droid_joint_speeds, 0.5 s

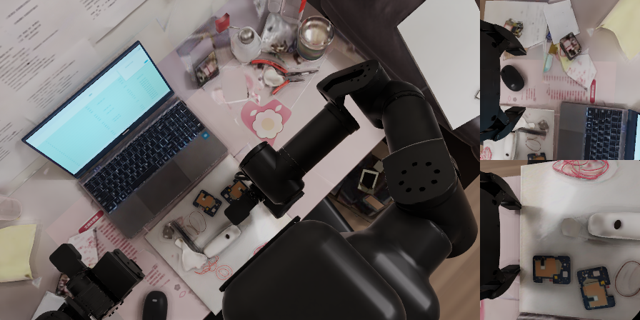R joints -40 -38 96 -117 -31 80 7, 210 -153 -11, -1 -6 -100, 100 -3 -1, 105. L joints -15 65 -45 -110 129 47 68, 290 279 96, 2 0 -100, 3 -100 0, 104. Camera 164 0 1205, 13 -12 -98, -70 -72 0

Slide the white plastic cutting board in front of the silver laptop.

[-0.02, -0.02, -0.06, -0.13, -0.05, 0.11, -0.01, 0.00, 0.00, 0.00, 0.00, 0.00, 0.00, 0.00, 0.00, 0.00]
